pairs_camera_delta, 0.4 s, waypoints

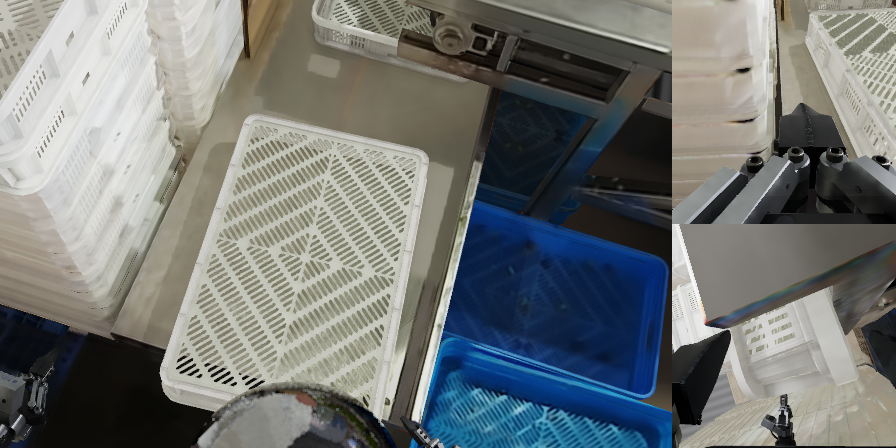R 100 366 1276, -65 -70 27, -38 62 69, 88. L -436 198 1112, 30 -65 69, 94 33 -10, 0. Camera 1324, 6 -44 -89

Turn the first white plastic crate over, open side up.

R: position x=+0 y=-22 z=+11 grip=+1 | L: position x=+0 y=+0 z=+1 rotation rx=-0.3 ry=+0.0 rz=+0.5
